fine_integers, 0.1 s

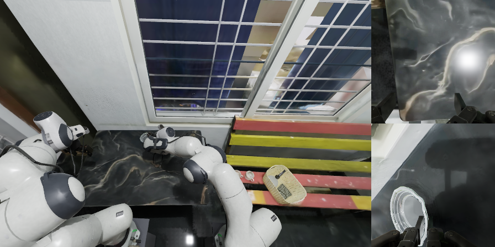R 626 269 24, 29 53 -79, -39 -69 -61, 11. L 357 587 246, 0 -1 -100, 1 -100 1, 87. Camera -47 -20 1081, 64 0 -77, 4 -100 3
62639,26896,2358,-24161,6383,-2049,1067,35664,58749,24574,31342,175,9,8744

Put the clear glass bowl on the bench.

62810,26700,2628,-24121,6345,-2150,0,35667,58763,24580,31352,152,-11,8768
